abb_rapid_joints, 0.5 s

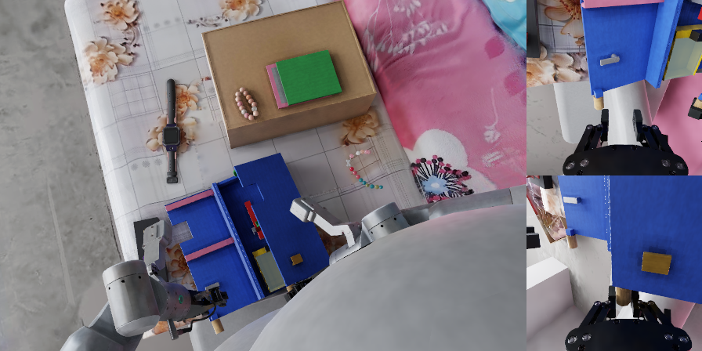R joints 32 47 -95 -106 114 21 -23, 137 -14 85, -14 60 -78, 8 -78 -62, 16. L joints 8 46 36 -117 -124 43 69, 168 137 109, -13 -30 -95, 9 -95 29, 28. Camera 130 51 1026, 25 -8 -96, -31 -95 0
T_ROB_R: MoveAbsJ [32.0,46.9,-95.5,-106.1,114.2,21.3,-22.6], vmax, fine, tool0;
T_ROB_R: g_MoveTo 16.5;
T_ROB_L: MoveAbsJ [7.8,46.2,36.4,-117.0,-123.8,43.0,68.8], vmax, fine, tool0;
T_ROB_L: g_MoveTo 28.4;

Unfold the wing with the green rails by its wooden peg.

T_ROB_R: MoveAbsJ [34.8,61.9,-92.9,-114.8,114.5,27.9,-16.8], vmax, fine, tool0;
T_ROB_R: g_MoveTo 0.0;
T_ROB_L: MoveAbsJ [-4.4,44.1,43.6,-114.5,-129.2,39.0,73.4], vmax, fine, tool0;
T_ROB_L: g_MoveTo 27.5;
